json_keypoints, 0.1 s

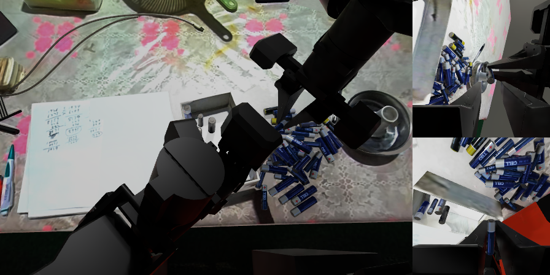R 265 -112 128, -27 32 -91, -76 -65 0, 7. L 225 -66 145, 58 -69 -42, 27 -32 91, 21. Camera 94 13 545, 33 -1 -94, -3 -100 0
{"right": {"points": [298.1, -150.6, 237.0, 275.9, -103.5, 128.0, 254.9, -121.2, 128.1]}, "left": {"points": [155.0, 17.1, 195.9, 230.6, -73.0, 164.2, 219.4, -59.7, 126.6]}}

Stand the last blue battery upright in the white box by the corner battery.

{"right": {"points": [298.1, -150.6, 237.0, 274.0, -105.1, 128.0, 256.8, -119.6, 128.1]}, "left": {"points": [165.2, 3.7, 190.2, 240.7, -86.2, 158.1, 229.2, -72.6, 120.1]}}
